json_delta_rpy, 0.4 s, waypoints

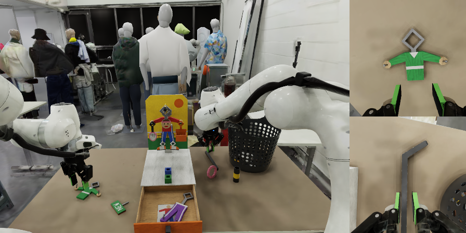R 683 -179 73, 24 -4 -97, 14 -99 7, 22. L 415 389 67, 0 0 -100, -36 -93 0, 52. Camera -309 -14 611, 94 1 -34, 1 -100 -2

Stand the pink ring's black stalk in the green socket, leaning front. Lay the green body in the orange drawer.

{"right": {"position": {"x": 7.1, "y": -1.3, "z": -55.3}, "rotation": {"roll": -0.1, "pitch": 0.1, "yaw": -0.5}, "grip": 0.41}, "left": {"position": {"x": -0.7, "y": 0.6, "z": -55.1}}}
